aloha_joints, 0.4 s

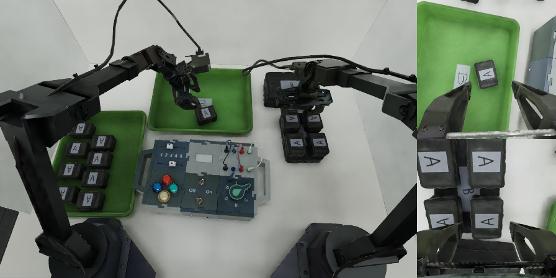R joints 5 21 15 -2 53 6, 404 -255 97, -1 0 -100, -2 100 0, 66. L joints -17 30 -2 -34 56 83, 447 55 127, 0 -50 -87, -99 -12 7, 66. Camera -3 0 746, 44 3 -90, 1 -100 -2
[-0.302, 0.524, -0.028, -0.598, 0.976, 1.446, 0.99, 0.095, 0.370, 0.265, -0.042, 0.926, 0.110, 0.99]

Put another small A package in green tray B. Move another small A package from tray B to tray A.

[-0.497, 0.677, -0.253, -0.070, 1.089, 0.800, 1.00, 0.095, 0.404, 0.280, -0.044, 0.879, 0.116, 1.00]
